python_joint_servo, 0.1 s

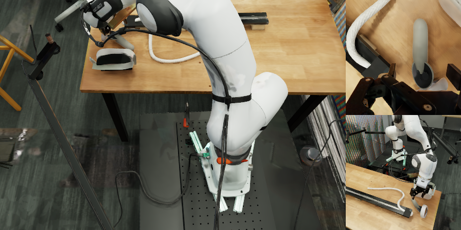R joints 44 37 -4 -97 -13 137 5, 423 -546 112, -12 -17 -98, 69 69 -21, 77. Camera 203 340 1027, -1 -45 -89, -100 1 1
arm.servo_j([0.775, 0.651, -0.075, -1.688, -0.227, 2.383, 0.084])
arm.gripper.move(0.077)

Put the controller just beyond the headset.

arm.servo_j([0.772, 0.547, -0.075, -1.740, -0.219, 2.325, 0.061])
arm.gripper.move(0.084)
